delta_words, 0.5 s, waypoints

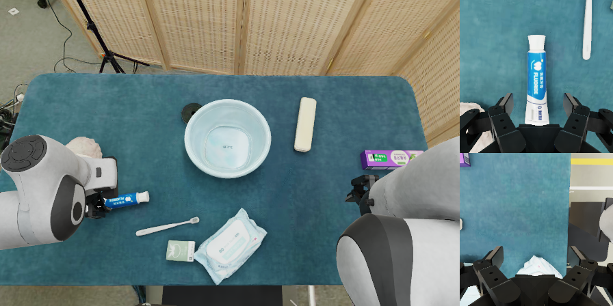R 253 563 70, 1 100 -4, -3 -4 -100, 85. L -323 746 162, -1 100 1, 17 1 -99, 66. Camera 856, 1 93 36, 100 -1 0

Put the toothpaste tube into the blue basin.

L right 2 down 84 away 1 tipright 1 open 1
